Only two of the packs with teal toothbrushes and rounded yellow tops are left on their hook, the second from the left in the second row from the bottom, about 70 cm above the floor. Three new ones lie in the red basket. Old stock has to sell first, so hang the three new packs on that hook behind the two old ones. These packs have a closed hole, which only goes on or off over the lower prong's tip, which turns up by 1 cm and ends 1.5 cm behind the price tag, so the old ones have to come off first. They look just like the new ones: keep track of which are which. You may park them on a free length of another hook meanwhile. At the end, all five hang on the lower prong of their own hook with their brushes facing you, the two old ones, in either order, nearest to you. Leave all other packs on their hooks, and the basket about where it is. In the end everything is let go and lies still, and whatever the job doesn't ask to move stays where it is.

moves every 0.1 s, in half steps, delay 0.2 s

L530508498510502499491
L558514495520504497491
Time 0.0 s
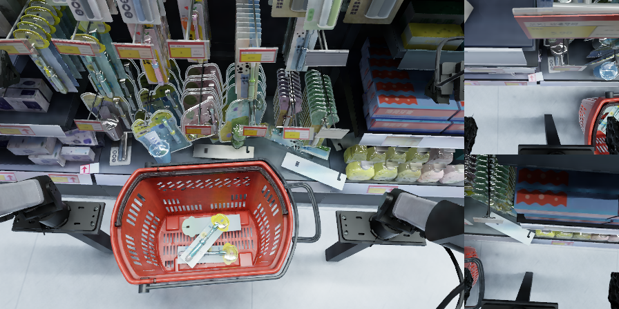C564 R608625346502589546600499499094 L385628353502589545600499499094

L564514493524502497495
L558502497530496496494
L550500505530490494494
L553506511528490495491
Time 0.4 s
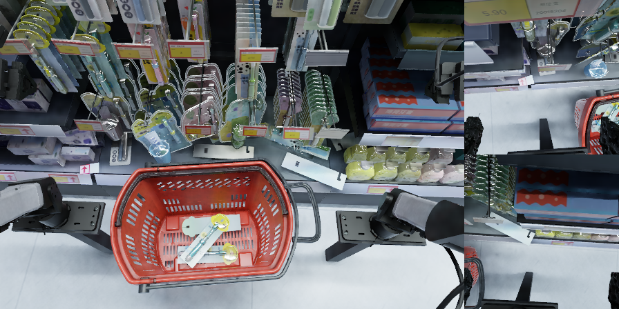C564 R608625346502589546600499499094 L395631351506586551600498491083

L547504512530486492494
L541500514532484492493
L535498516532480492495
L535496518532480492492
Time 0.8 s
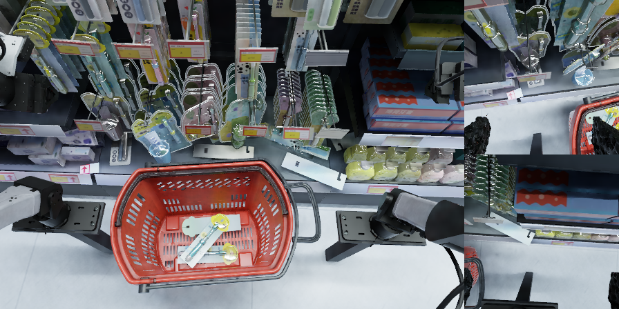C564 R608625346502589546600499499094 L407635349511580559599498484073

L537494518532480490494
L541494518534478490491
L547494518537480488494
L555494519541480486488
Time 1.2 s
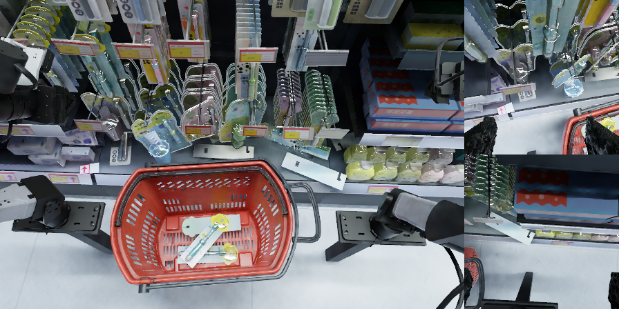C564 R608625346502589546600499499094 L418638348514572568598499480061

L563496523543480486490
L557492523539480486494
L561490525539482484500
L567486524541484482500
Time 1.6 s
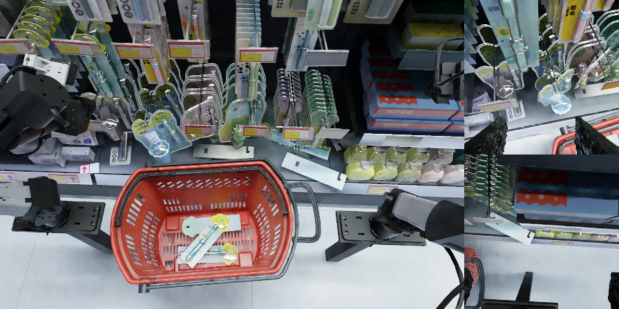C564 R608625346502589546600499499094 L428640348516562577598500479050

L575488520543490484500
L583488518543492484493
L585484517545494484493
L565480517537492484500
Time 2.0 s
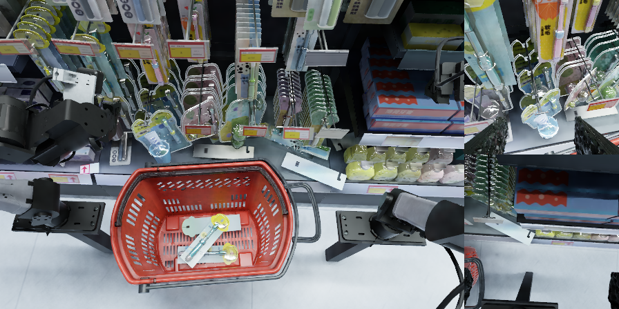C564 R608625346502589546600499499094 L440643350518548586598501479047

L559474517535494484500
L561474515535496486500
L565482513536498490500
L567484510534500494500
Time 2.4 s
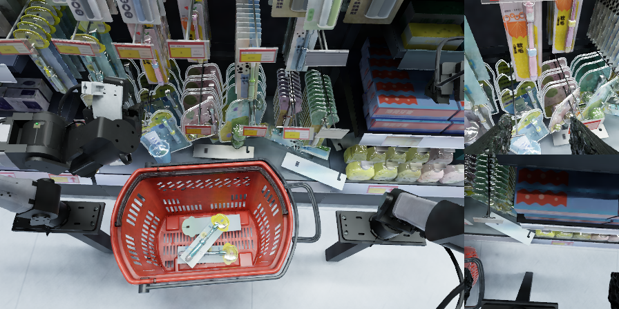C564 R608625346502589546600499499094 L452643352520535592598497480044

L561478509532498492495
L557476509532498490495
L552478507530498492495
L548480505526498493500
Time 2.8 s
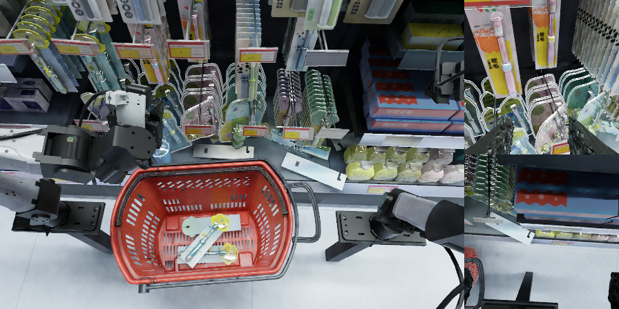C564 R608625346502589546600499499094 L463645353523521595597499476039

L546476504524498493500
L544476502524498491500
L542482502522498493500
L540484502522500493500
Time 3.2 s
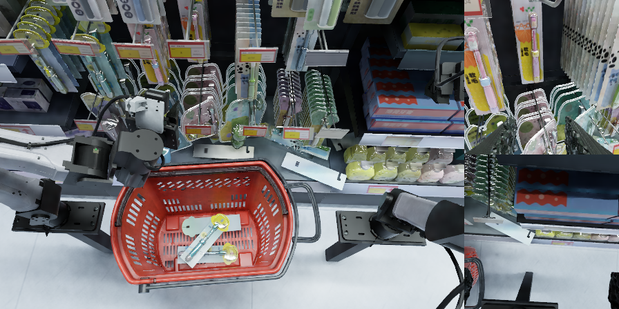C564 R608625346502589546600499499094 L470644354525512596597500475037

L538482502520500493500
L532482500518500491500
L526482501516498493500
L522484499514498493495
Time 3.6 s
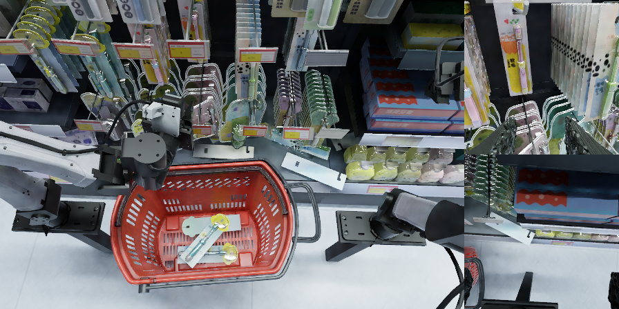C564 R608625346502589546600499499094 L477645355526503596597501474037

L518486499512500493495
L516486499510500493500
L518486499510500495500
L520488499510500495500
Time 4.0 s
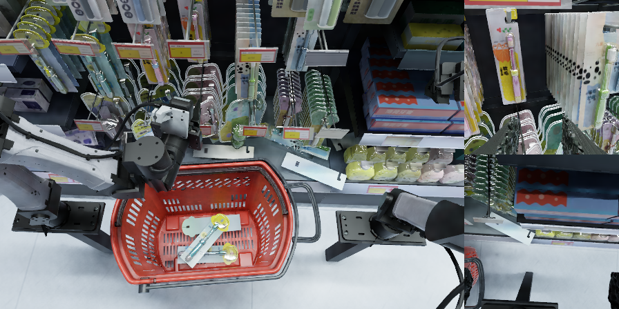C564 R608625346502589546600499499094 L480644355526497597597501474033

L520490497508502498500
L516484497506502496500
L512480497504500494500
L512482497
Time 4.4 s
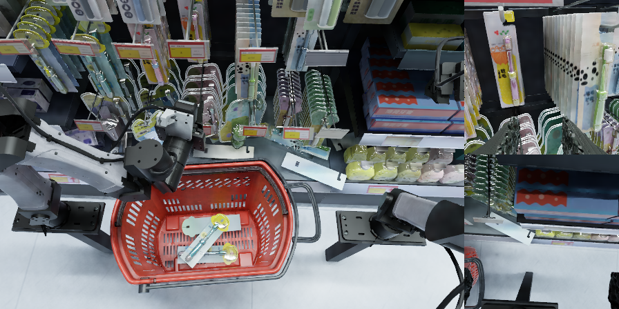C564 R608625346502589546600499499094 L482645355526494597597502475033

L512486497
L512488497
L512490497
L512490497
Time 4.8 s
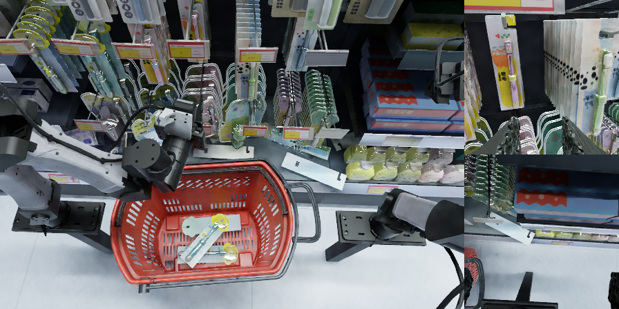C564 R608625346502589546600499499094 L482644355525494597597501475033

L512490497
L512490497
L512490497
L512490497
L512490497
L510492497
L506496498
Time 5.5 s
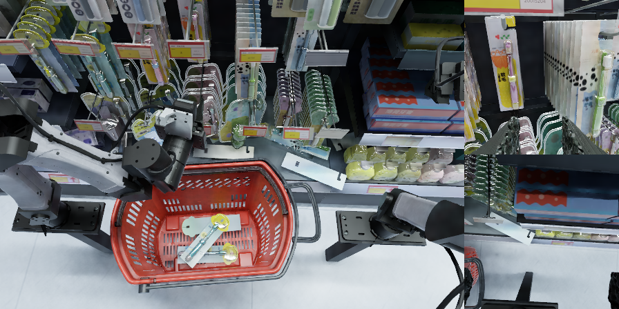C564 R608625346502589546600499499094 L483643355525493596597500475033

hold
hold
hold
L472494503
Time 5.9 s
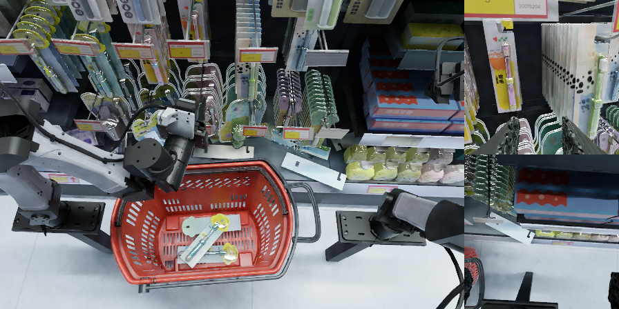C564 R608625346502589546600499499094 L483643355526493596597500474033

L442488507496498500500
L420484510496496502500
L402488511494494502500
L399504513494492504500
L401524515492492508500
L399530515494490508500
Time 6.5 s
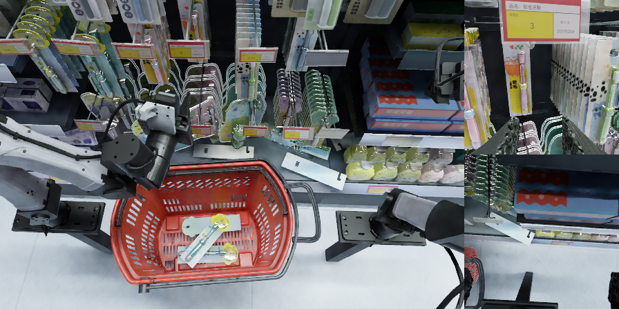C564 R608625346502589546600499499094 L472638355524493597597497475033

L399528515494490508500
L403528513494490506500
L401524513496488506500
L399524515496488506500
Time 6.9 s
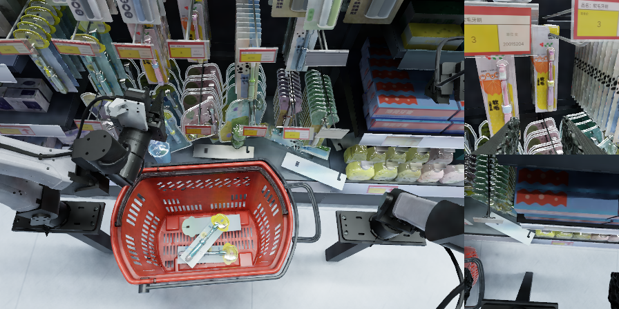C564 R608625346502589546600499499094 L457638357520494598598498479033

L403526515496488508500
L403526513498486508500
L410530511499488510500
L420534510499488514500
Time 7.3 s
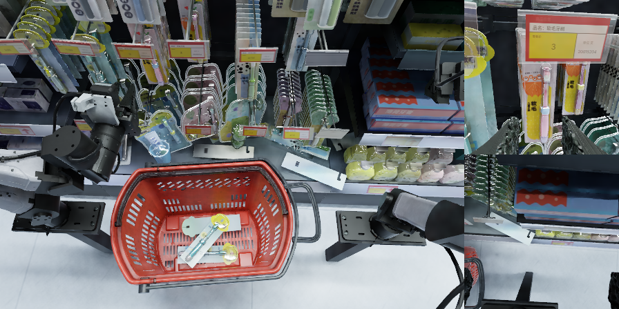C564 R608625346502589546600499499094 L442637359513493599599494486033

L442532507499492514500
L456536504499496516500
L462540502497496518500
L462538502499496516500
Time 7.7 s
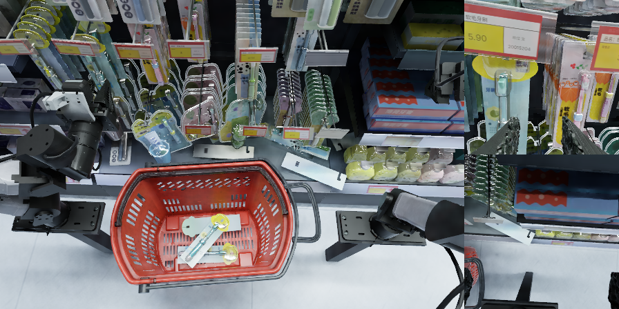C564 R608625346502589546600499499094 L432637360506492600600493493033

L468534502499498514500
L474536503499498516500
L480534501497500516500
L482534501497500514500
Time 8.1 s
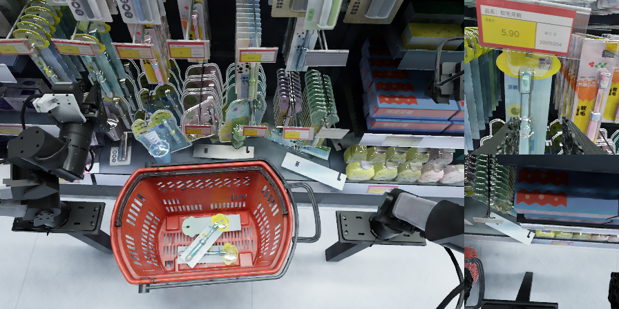C564 R608625346502589546600499499094 L426638360503492600600494497033

L484534501499500514500
L484536503499500514500
L488534503499502514500
L492526502499502510500
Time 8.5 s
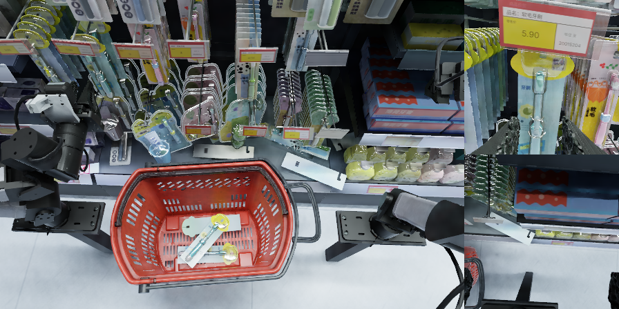C564 R608625346502589546600499499094 L423639360501492600600495499033

L498526502497504510500
L502530502497504512500
L502528502497504510500
L502524502498504508500
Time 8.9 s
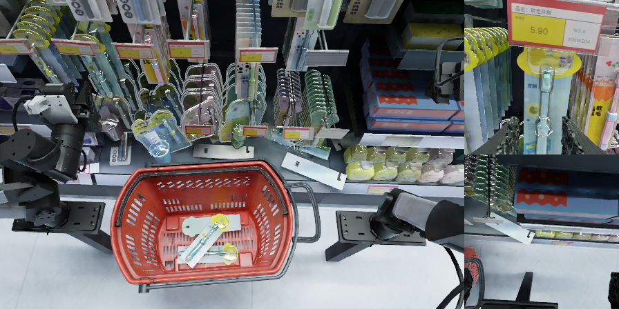C564 R608625346502589546600499499094 L422639360500491600600496499033

L502524502498504508500
L502524500498504508500
L500524500498504508500
L500524502498504508500
L500524502498504508500
L502524502498504508500
L502524500498504508500
L500524500498502508500
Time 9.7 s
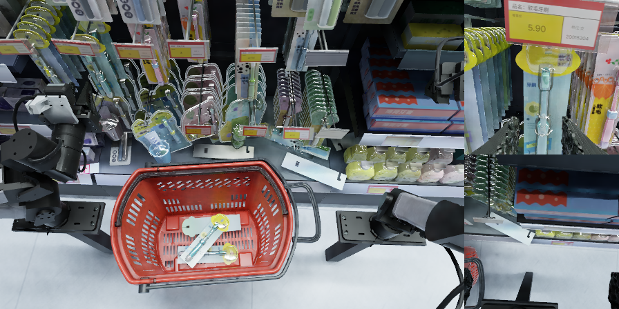C564 R608625347502589546600499499094 L422639360501491600600496499033

L500524500498502508500
L500524500498502508500
L500524500498502506500
L500524502498502506500
L500524502498502506500
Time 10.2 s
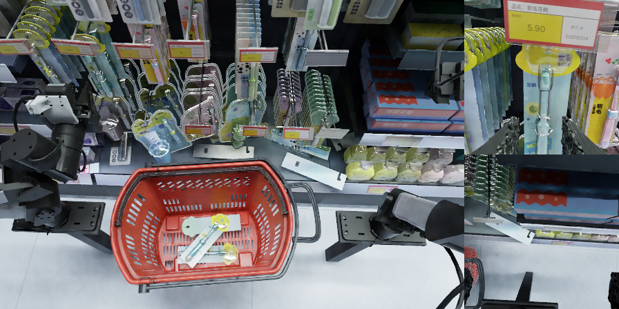C564 R608625347502589546600499499094 L422639360501491600600496499033

L500524500498502506500
L500524500498504506500
L500524500498502506500
L502524500498504506500
L500524500498502506500
L500524500498502506500
L500526500498502506500
L500524502498502506500
L500524502498502506500
L500524500498502506500
L500524500498502506500
L500524500498502506500
L500524502498502506500
L500524502498502506500
L500520500498502504500
L500516500
L500516500
L500516500
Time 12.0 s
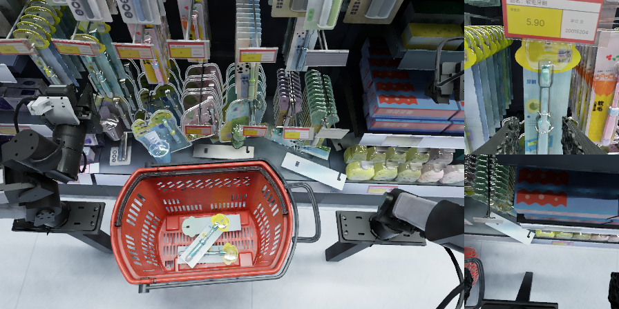C564 R608625347502589546600499499094 L422640360501492600600497499033

L500516500
L500516500
L500514500
L502510500
L502506502
hold
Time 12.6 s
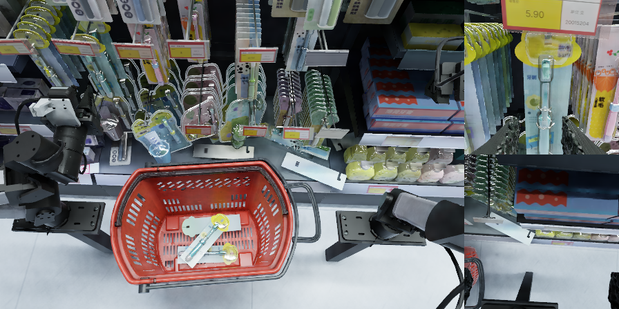C564 R608625347502589546600499499094 L422642360501492600600499499033

hold
hold
L503516522502502500500
L506528542506502500500
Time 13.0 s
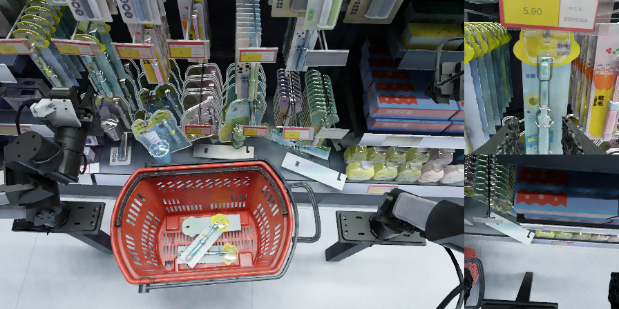C564 R608625347502589546600499499094 L422642360502492600600499498033

L509530554506502500500
L519512551508508494500
L520480531513512481500
L515464527515510477500
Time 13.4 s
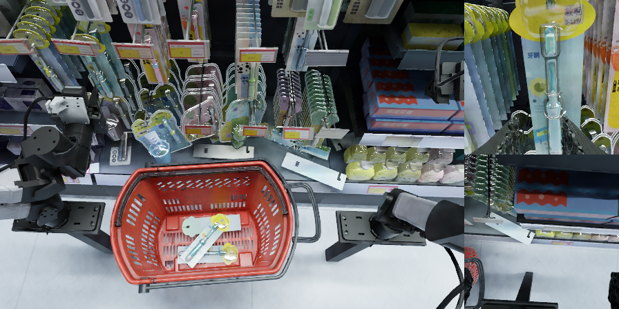C564 R608625347502589546600499499094 L421651368498496600600509502033

L513462525515508479500
L507462528513506481500
L509462520511506483500
L511456517513506483500
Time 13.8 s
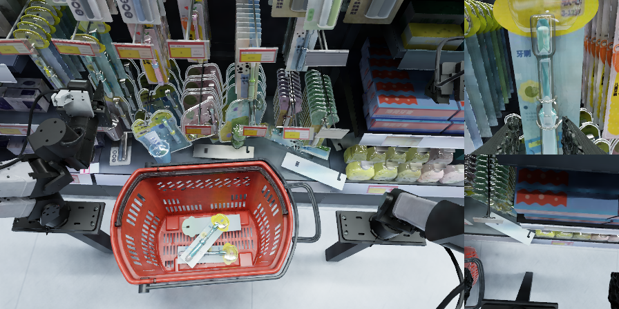C564 R608625347502589546600499499094 L421652372501495600600507500033

L511450517513504483500
L509452522513502485500
L509450524513502485500
L507448524513502483500
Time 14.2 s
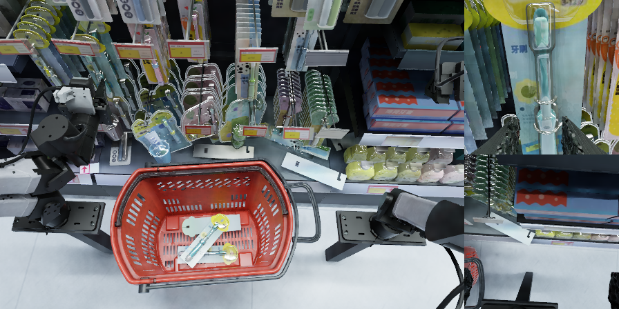C564 R608625347502589546600499499094 L422653375503496600600507498033

L507446520515500483500
L509444514515500483500
L509450510515500485500
L506448508515500485500
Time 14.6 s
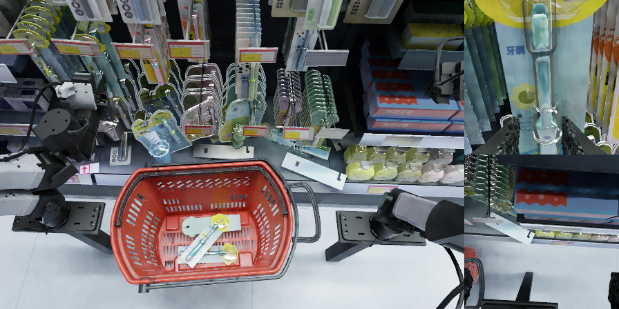C564 R608625347502589546600499499094 L422653377503497600600507497033

L504450508515500485500
L504450508513500485500
L504452506513500485500
L504452506513498485500
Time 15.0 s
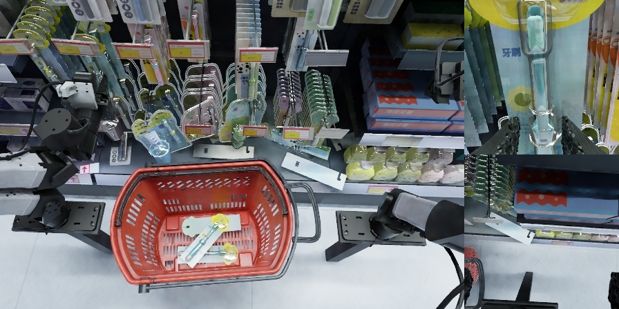C564 R608625347502589546600499499094 L422653377503496600600506497033

L502452506513498487500
L502452506513498487500
L502452506513498487500
L502452506513498487500
L504452506513498487500
L502458506511498487500
L500474504508498492500
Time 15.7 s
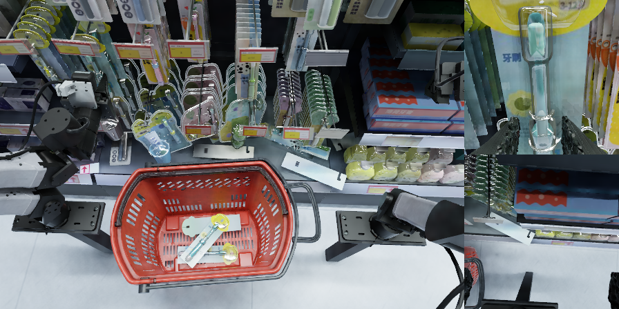C564 R608625347502589546600499499094 L423650378503493600600503497033

L500486502504498496500
L498490502
L498490502
L498490502
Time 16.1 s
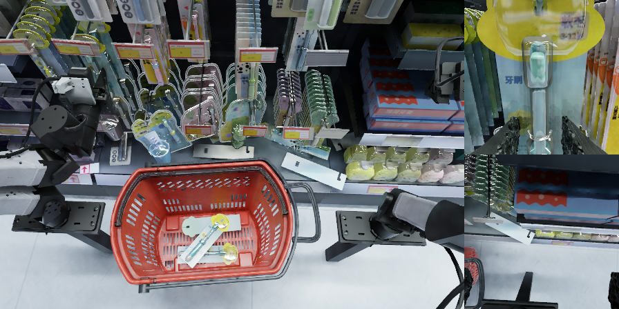C564 R608625347502589546600499499094 L423648378503491600600501497033

L500490502
L500490502
L498490502
L498490500
L498490500
L498490500
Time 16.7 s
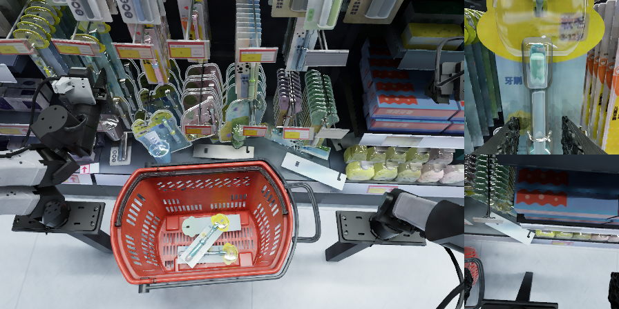C564 R608625347502589546600499499094 L423648378503491600600501497033

L498490500
L498490500502498496468
L498492500502498498468
L498494500502500498487
L500494500502500498487
L500494500502500498487
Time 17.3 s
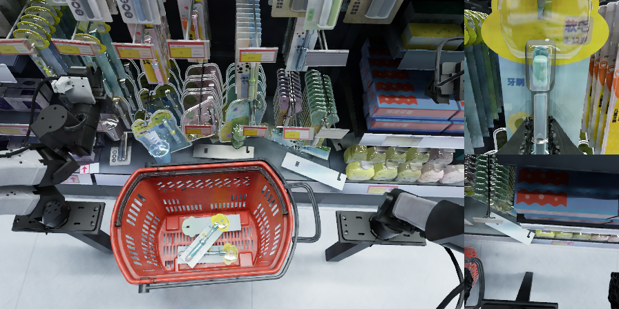C564 R608625347502589546600499499094 L423648378503491600600501497014

L498496492496500500490
L495498484490500501490
L495498478486500501490
L497508476482500503490
L497506478482498503490
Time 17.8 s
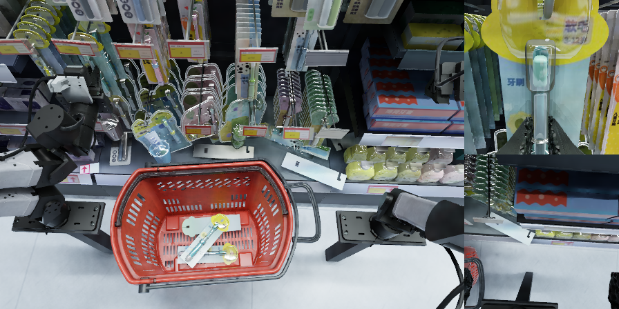C564 R608625347502589546600499499094 L422646376504492600600500496014

L497504480484496503490
L497502480484496503490
L497500480484496501490
L495500480484496501490
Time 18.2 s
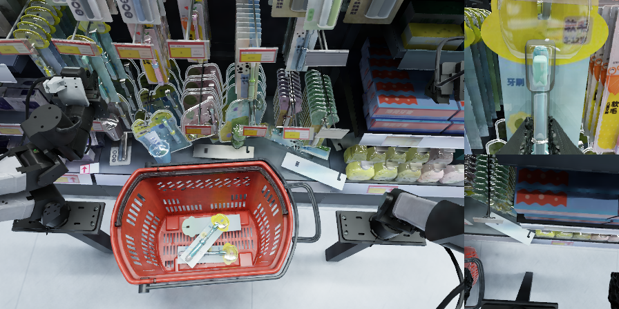C564 R608625347502589546600499499094 L423645373504498600600500496014

L493500480486494501490
L491502484490494503490
L491504484492494502490
L489506483492494502490
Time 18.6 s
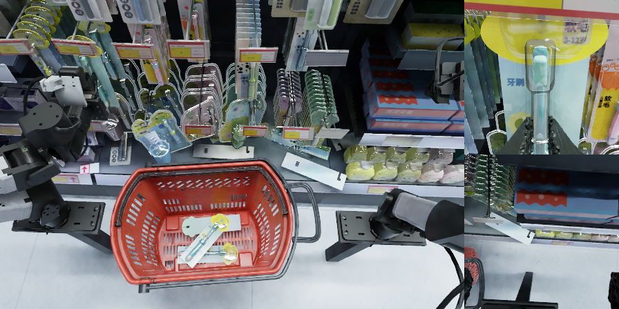C564 R608625347502589546600499499094 L423644370505504600600499495014

L491506484494496502490
L491508484494496504490
L491510484496496504490
L493508486496496504490
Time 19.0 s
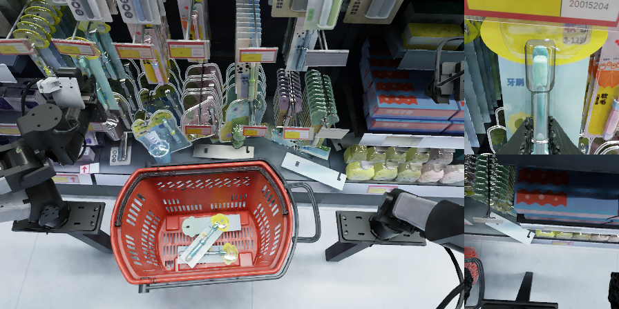C564 R608625347502589546600499499094 L423644368504505600600498496014

L491508490496494504490
L492508494496494504490
L492506496496496504490
L492504496
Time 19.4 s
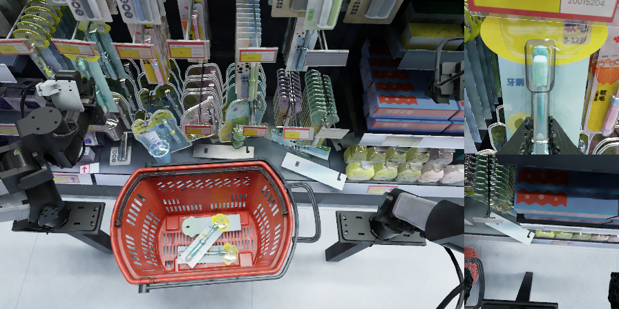C564 R608625347502589546600499499094 L423644367504506600600498496014

L494504496
L494504496
L494504498
L494502498
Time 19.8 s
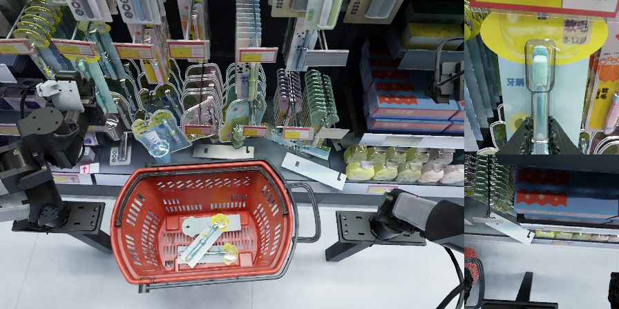C564 R608625347502589546600499499094 L423644367504506600600499496014

L496502498
L496502496
L496502498
L494502498
L496502498
L494502496
L496502496
L500516496498500504490
L504530494496504506490
L503544490494506508490
L505558488493506510490
L507566488493508512490
L509564487491508515490
L509554489493508512490
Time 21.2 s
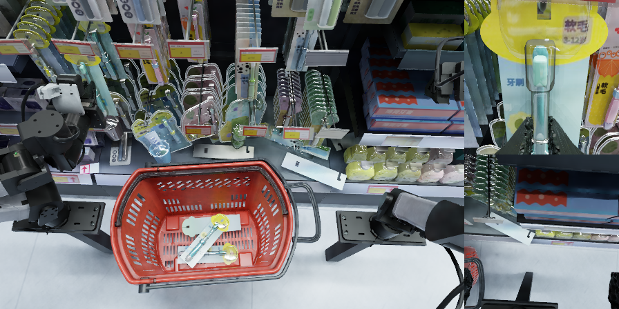C564 R608625347502589546600499499094 L423647366506507600600500494014

L514546491493508512490
L521542481494504506490
L528538470496500500490
L538536462498498498490
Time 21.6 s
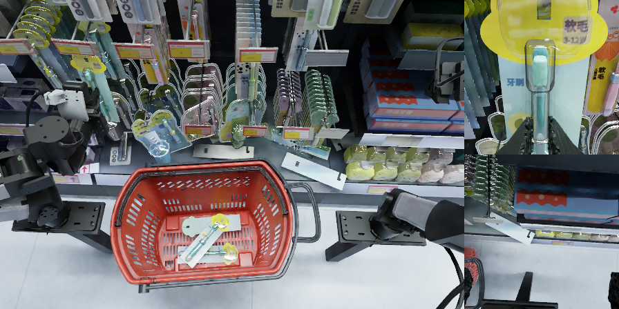C564 R608625347502589546600499499094 L425651364509509599600502491014

L534528464500492494490
L540518468502496494490
L551508471502500492490
L553494475503502490490
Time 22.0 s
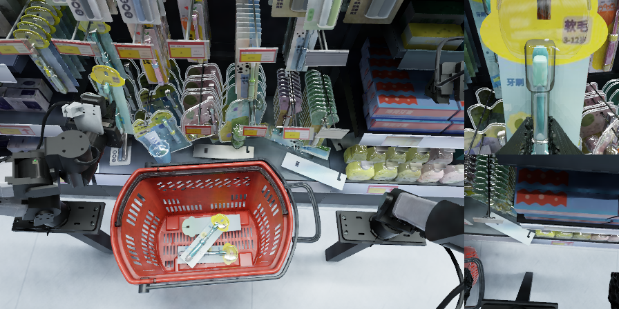C564 R608625347502589546600499499094 L435656358515512598599504484014

L563484481503506490490
L569480484506506494490
L563482489506506496490
L570480494508504500490
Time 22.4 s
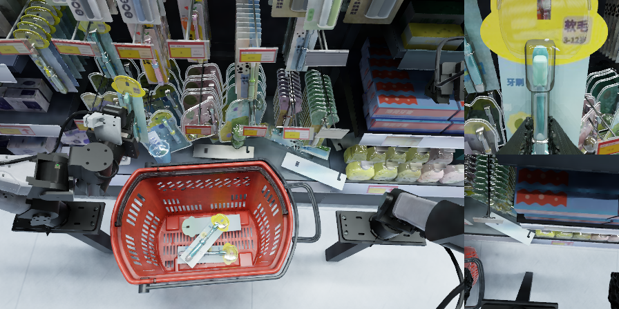C564 R608625347502589546600499499094 L448657354522512597597503477014

L572478502508502506490
L564480503508502508490
L566486504510502507490
L564496505511502509490
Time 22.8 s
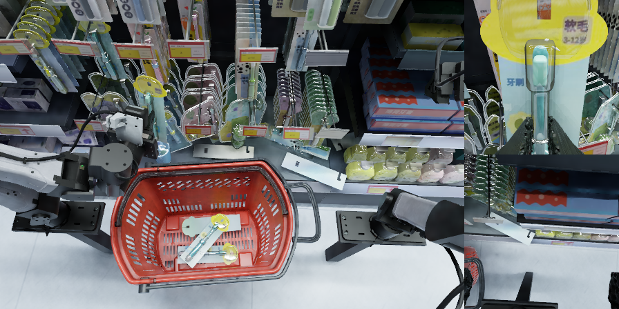C564 R608625347502589546600499499094 L458655355524510597597505475014

L564502505509502512490
L542498502506502508490
L529492510506498504490
L521496517504494506490
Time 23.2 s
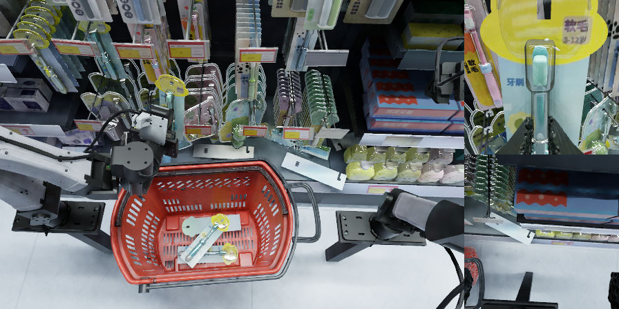C564 R608625347502589546600499499094 L468655356525507597596508475014

L521502523504492508490
L511504519502494508490
L503506518502494508490
L501504516500494508490
